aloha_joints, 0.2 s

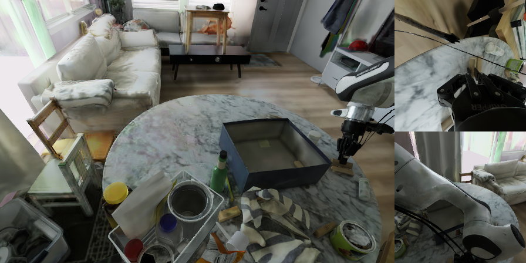R joints -36 46 -16 -90 19 102 -91, 374 -404 26, -26 45 -86, -43 74 52, 18. Camera 373 423 585, 56 -54 -63, -65 -75 5
[-0.632, 0.797, -0.283, -1.568, 0.330, 1.785, -1.594, 0.20]

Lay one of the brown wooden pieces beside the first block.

[-0.630, 0.789, -0.284, -1.589, 0.330, 1.797, -1.597, 0.37]
